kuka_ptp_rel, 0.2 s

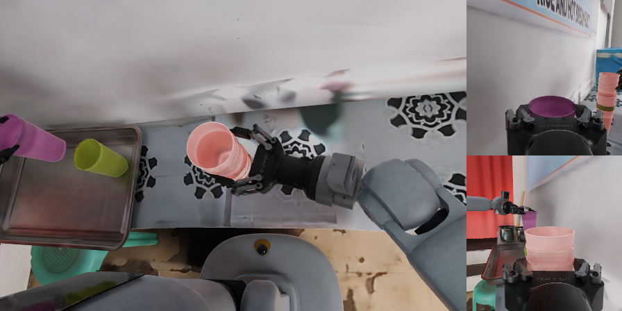R joints -94 33 19 123 36 8 -38, 289 -44 234, 32 94 -11, 95 -32 0, 78. L joints 110 -41 -76 -95 -52 0 81, 343 364 297, 51 -85 -14, -86 -51 -1, 77. Camera 132 -211 715, 29 26 -92, 1 -96 -26

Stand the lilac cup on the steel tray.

R: PTP_REL {A1 0.79, A2 1.32, A3 -1.64, A4 -1.97, A5 -1.48, A6 1.18, A7 -0.54}
R: GRIP(39.7)
L: PTP_REL {A1 2.85, A2 2.71, A3 1.90, A4 6.22, A5 -3.48, A6 -6.20, A7 -1.30}
L: GRIP(40.2)
